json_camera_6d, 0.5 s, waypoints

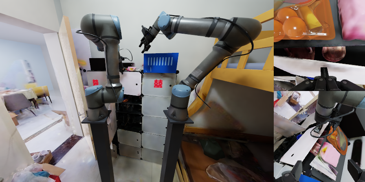R 38 -409 835, -57 49 66, -26 -87 42, 88. L -180 -221 1040, 12 56 82, 98 6 -19, 0. Camera 387, 0 -95 -30
{"right": {"position": [0.038, -0.409, 0.835], "rotation": [-0.777, -0.072, -0.625, -0.262, -0.867, 0.425], "gripper": 0.088}, "left": {"position": [-0.180, -0.221, 1.040], "rotation": [0.158, -0.823, 0.546, 0.980, 0.062, -0.189], "gripper": 0.000}}

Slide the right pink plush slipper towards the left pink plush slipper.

{"right": {"position": [0.038, -0.409, 0.835], "rotation": [-0.777, -0.071, -0.625, -0.262, -0.867, 0.424], "gripper": 0.087}, "left": {"position": [-0.176, -0.223, 1.047], "rotation": [0.158, -0.829, 0.537, 0.980, 0.064, -0.189], "gripper": 0.000}}
